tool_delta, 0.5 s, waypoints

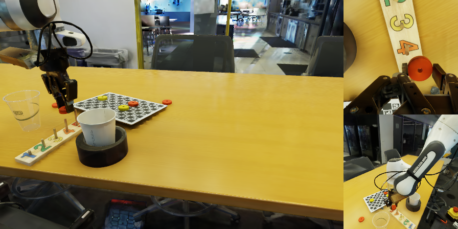R -311 270 611, 1 100 2, -81 0 58, 37. Camera 349, 0 44 90, 100 1 0

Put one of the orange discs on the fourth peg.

R519482500499503498463
